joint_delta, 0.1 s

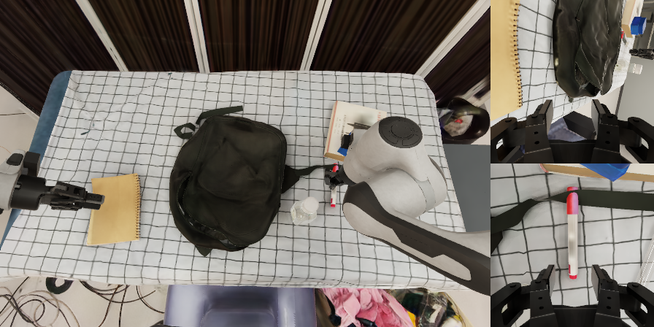R joints 116 -33 -119 -130 -45 137 -8, 521 -262 91, 0 -2 -100, -11 -99 2, 40. L joints 30 14 8 -127 -43 97 8, 413 376 174, 3 -82 -57, 15 -56 81, 42. Camera 283 -15 835, 36 4 -93, 7 -100 -1

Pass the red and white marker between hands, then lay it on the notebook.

R546453431507438539528499
